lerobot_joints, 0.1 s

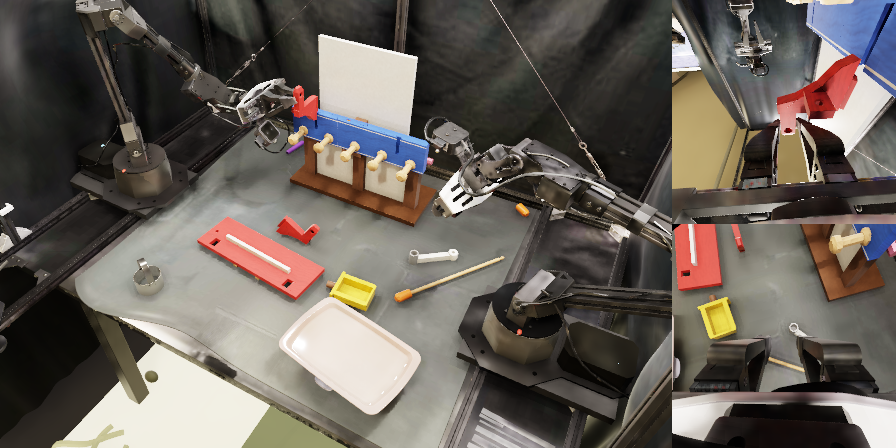R joints -17 -55 52 -1 58 0, 64 -266 214, 18 55 -82, 96 -28 2, 24. L joints 50 -4 56 -131 80 -28, 167 117 284, -1 -96 26, 100 -1 0, 20. Camera -682 -461 855, 64 36 -68, 49 -87 0
{"right_j1.pos": -16.9, "right_j2.pos": -55.0, "right_j3.pos": 51.7, "right_j4.pos": -0.8, "right_j5.pos": 57.7, "right_j6.pos": -0.1, "right_grip.pos": 39, "left_j1.pos": 49.5, "left_j2.pos": -4.5, "left_j3.pos": 56.4, "left_j4.pos": -131.2, "left_j5.pos": 79.5, "left_j6.pos": -28.1, "left_grip.pos": 33}

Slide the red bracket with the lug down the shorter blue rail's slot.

{"right_j1.pos": -16.9, "right_j2.pos": -55.0, "right_j3.pos": 51.7, "right_j4.pos": -0.8, "right_j5.pos": 57.7, "right_j6.pos": -0.1, "right_grip.pos": 41, "left_j1.pos": 50.4, "left_j2.pos": -4.1, "left_j3.pos": 55.7, "left_j4.pos": -130.4, "left_j5.pos": 79.8, "left_j6.pos": -28.6, "left_grip.pos": 0}
